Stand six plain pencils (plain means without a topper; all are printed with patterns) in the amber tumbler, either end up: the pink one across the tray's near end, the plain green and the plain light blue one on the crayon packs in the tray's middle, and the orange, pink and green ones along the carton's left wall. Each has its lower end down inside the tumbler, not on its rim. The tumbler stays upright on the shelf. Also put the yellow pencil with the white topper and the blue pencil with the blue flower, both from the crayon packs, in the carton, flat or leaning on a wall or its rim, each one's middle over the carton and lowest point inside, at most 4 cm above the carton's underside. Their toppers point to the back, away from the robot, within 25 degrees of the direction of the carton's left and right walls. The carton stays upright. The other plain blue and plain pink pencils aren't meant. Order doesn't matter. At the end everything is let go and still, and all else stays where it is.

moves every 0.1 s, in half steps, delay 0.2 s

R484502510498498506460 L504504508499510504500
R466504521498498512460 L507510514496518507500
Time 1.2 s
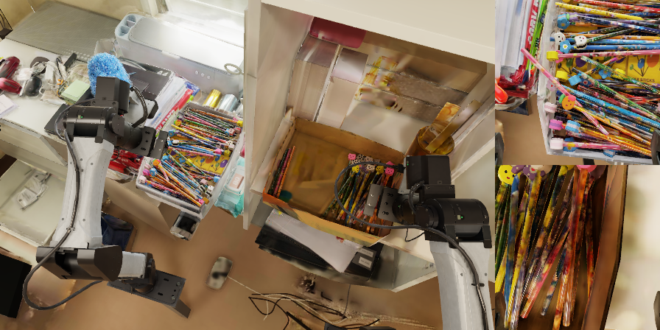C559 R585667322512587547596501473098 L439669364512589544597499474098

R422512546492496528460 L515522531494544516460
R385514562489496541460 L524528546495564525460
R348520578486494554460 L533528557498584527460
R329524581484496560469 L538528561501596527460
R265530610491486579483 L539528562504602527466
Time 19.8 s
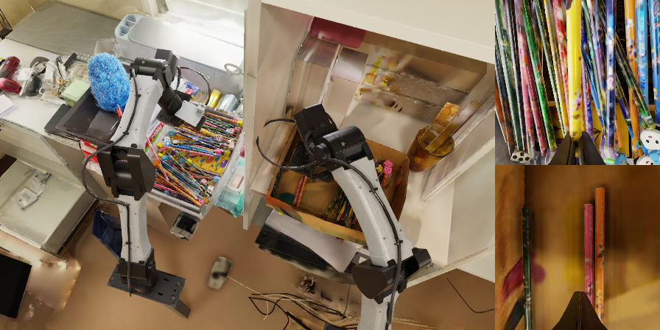C559 R541676353498592540593517466002 L458694400526596512456523413006

R500490568521500502500
R484482550519498508500
R476482535515498510500
R465490523510498516500
R457496514503498521500
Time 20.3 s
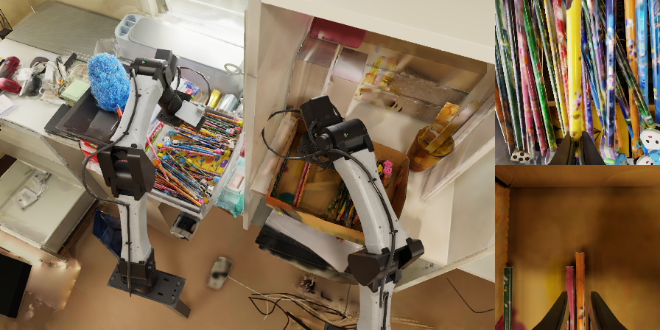C559 R547677362507589545593511466015 L458694400526596512456523413006

R457500511503498521500
R458500512503498521500
R460500513503498518500
R461498515504498519500
R461498515506498518500
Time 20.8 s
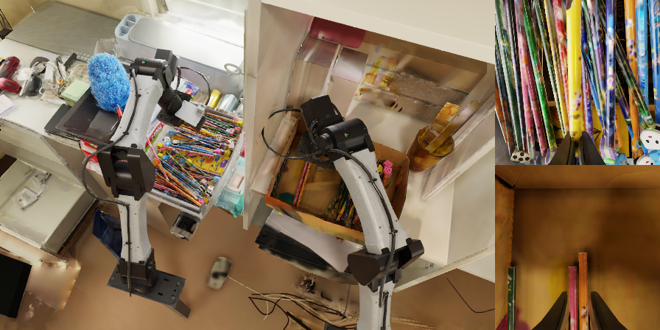C559 R547677362505589545593511466015 L458694400526596512456523413006

R461498515506498518500
R461496515506498518500
R464490514506500518500
R464490514507500519500
R463490516507500519500
R463494516506500518500
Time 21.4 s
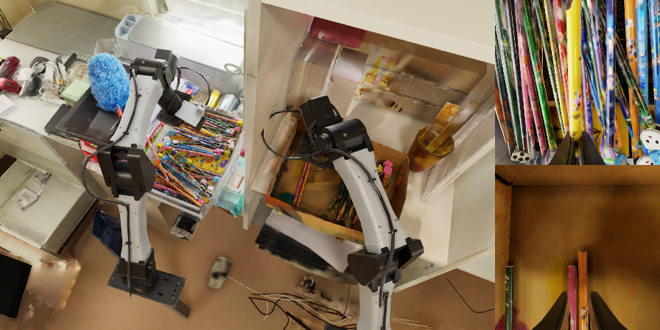C559 R546678362506589544593511466015 L458694400526596512456523413006

R463494516506498518500
R463494516506500518500
R474506512501498511500
R484520510495496506500
R483528511493496505500
R480534514492496506500
R479534516494498508500
R479532516494498508500
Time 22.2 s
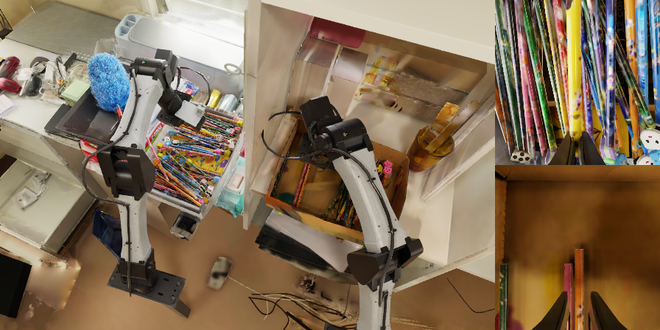C559 R547678361506590543594509467015 L458694400526596512456523413006

R481526513496498507500
R483524511496498507500
R488520511498498509500
R492510512501500508500
R492506512502500510500
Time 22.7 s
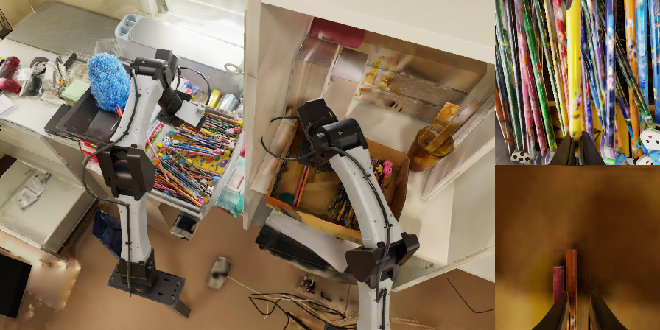C559 R548683361508592538594505467015 L458694400526596512456523413006

R494506510501500508500
R491512511499500510500
R489518509498500509500
R485518508498500509500
R485516508496502507500
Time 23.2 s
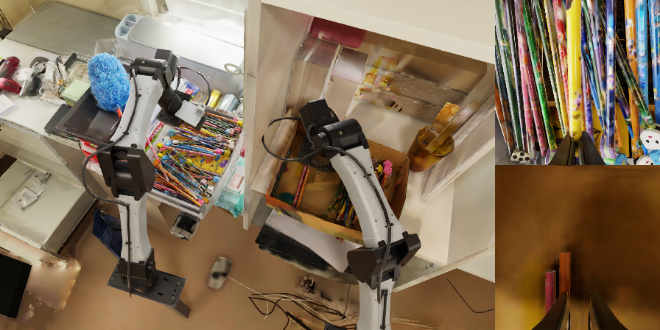C559 R549684361509592537595504468015 L458694400526596512456523413006

R485516508495502509500
R485516508495502509500
R484516510498502509500
R484516510498500509500
R482518509498500509500
